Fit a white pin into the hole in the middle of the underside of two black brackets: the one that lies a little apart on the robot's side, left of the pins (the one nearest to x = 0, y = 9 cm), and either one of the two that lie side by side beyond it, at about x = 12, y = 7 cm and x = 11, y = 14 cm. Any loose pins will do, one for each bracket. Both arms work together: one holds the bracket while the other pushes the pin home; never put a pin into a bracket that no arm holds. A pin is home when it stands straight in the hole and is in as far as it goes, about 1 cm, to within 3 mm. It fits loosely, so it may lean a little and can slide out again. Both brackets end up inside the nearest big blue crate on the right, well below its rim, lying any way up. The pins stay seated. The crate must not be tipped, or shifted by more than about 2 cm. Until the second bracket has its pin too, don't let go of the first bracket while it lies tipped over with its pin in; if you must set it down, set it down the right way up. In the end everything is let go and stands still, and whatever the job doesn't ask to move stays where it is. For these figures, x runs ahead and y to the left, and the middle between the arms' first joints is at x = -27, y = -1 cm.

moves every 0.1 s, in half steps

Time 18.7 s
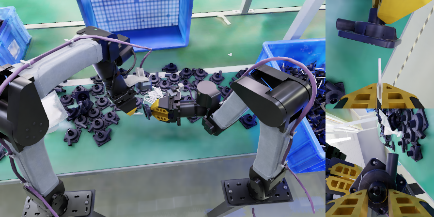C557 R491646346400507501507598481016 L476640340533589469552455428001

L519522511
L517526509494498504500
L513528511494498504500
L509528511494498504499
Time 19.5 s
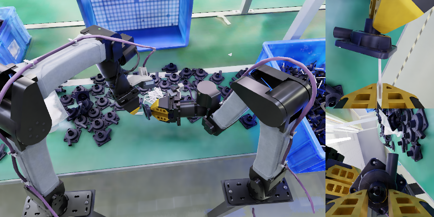C557 R491646346400507501507598481016 L479640340533589468553455428001

L505524508
L504514506
L504504506
L502500504
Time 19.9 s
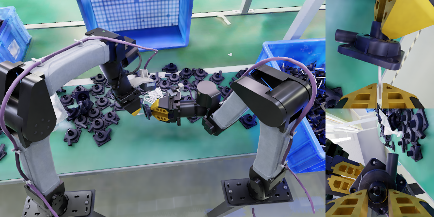C557 R491646346400507501507598481016 L479643341532589466554454430001

hold
hold
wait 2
L502502504
L505502508498496502500
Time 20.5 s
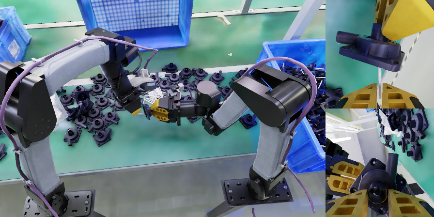C557 R491646346400507501507598481016 L479642341532589467554454429001

L507504512
L507506510
L504504506502508498500
R498498498 L504502506507518492499
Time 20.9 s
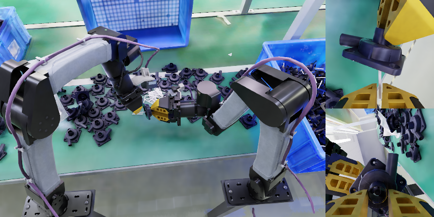C557 R491646347400508502507598481016 L480643343532589466554454430001

R498496498 L504502504500500500499
R498496498 L504500504492478507499
R498496498 L504500504500496500499
R498496496 L504498504509522491500
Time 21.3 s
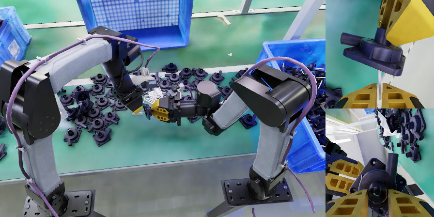C557 R491646347400508502507598481016 L480643343532589466557454432001

R498496496 L504498504502504496499
R498496498 L504498504494478506499
R498496498 L504496504500498498500
R498496498 L504496504511526489499
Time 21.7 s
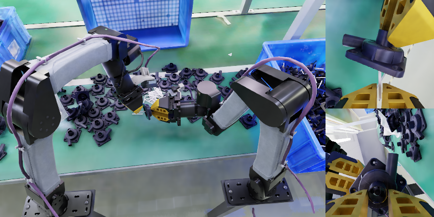C557 R491646346400508502507598481016 L480643343532589466558454433001

L504496504502506496499
L502496502492476507500
L502496502496492502500
L500496502507520492500
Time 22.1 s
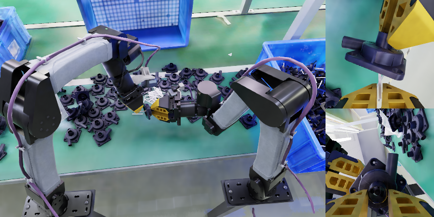C557 R491645346400507502506598482016 L481642343532589466557454432001

L500496504506516494500
L502496504502502498500
L502496504
L502496504
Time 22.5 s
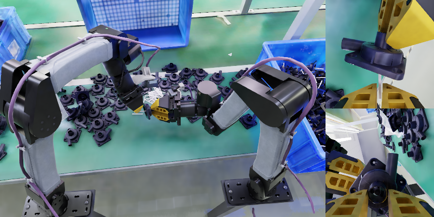C557 R491645346400507502506598482016 L480642343532589466555454430001

L502496504
L502496504
L502496504
L502496504
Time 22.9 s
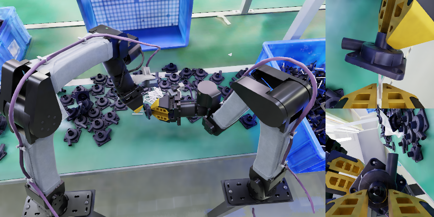C557 R491645346400507502506598482016 L480642343532589466555454431001

L502496504
L502498504
R498504500
R498504500
R500504500
hold
R498504500
hold
R500504500
hold
R500504500 L504502502507502488500
L504506500512502477500
L504508496514502467500
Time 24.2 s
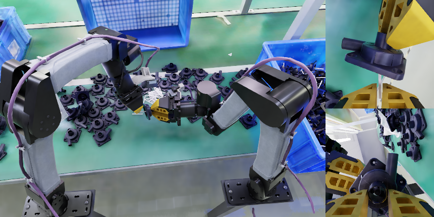C557 R491646346400508502508598480016 L480644343535588466554452431001

L506506498521504459500
R500492502504500504490 L510502501525506456500
R500492504504500504490 L512502503527506456500
R500492504504500504490 L514502503527506456500
